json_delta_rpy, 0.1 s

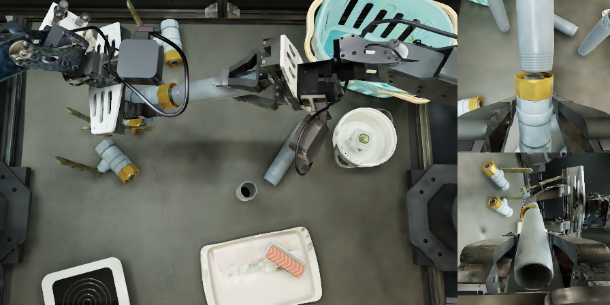R 186 -9 243, -2 91 -42, 11 42 90, 33. L 187 98 183, -1 -58 -81, -100 1 1, 37. Camera 15 -5 734, 15 -2 -99, 1 -100 2

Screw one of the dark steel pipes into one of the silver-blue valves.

{"right": {"position": {"x": 0.3, "y": -0.3, "z": -0.3}, "grip": 0.00}, "left": {"grip": 0.00}}
